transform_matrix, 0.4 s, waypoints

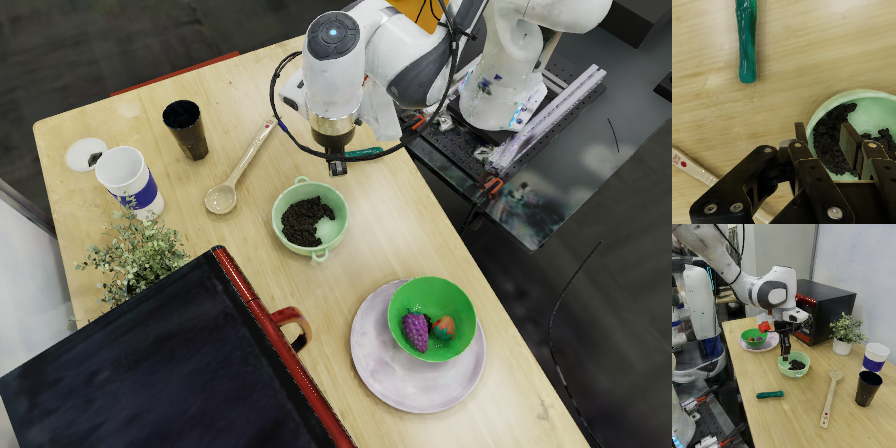R 438 -66 133, -6 -7 -100, 53 84 -10, 34. Camera 795 338 940, -30 -34 -89, -74 68 -1
matrix: -0.846 0.529 -0.061 0.438 0.533 0.843 -0.074 -0.066 0.012 -0.095 -0.995 0.133; gripper: 0.034

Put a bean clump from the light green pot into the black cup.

matrix: -0.865 0.500 -0.024 0.492 0.501 0.865 -0.023 -0.051 0.009 -0.032 -0.999 0.114; gripper: 0.035
